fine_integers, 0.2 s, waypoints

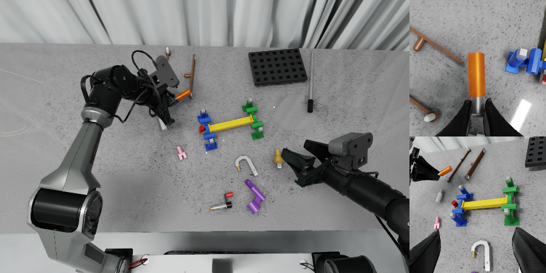R 251 -152 194, 68 56 -47, 42 -82 -38, 64. L 427 148 93, 33 -47 -82, -86 -51 -5, 11. Camera 61 52 740, 37 0 -93, 2 -100 0
25059,-15180,19396,-22851,-2770,-11625,6413,42722,14842,9275,23988,-13924,7969,1109

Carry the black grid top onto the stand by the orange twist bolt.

27940,-12453,21069,-22627,-747,-10186,5852,40607,10612,13180,24064,-12394,9913,0
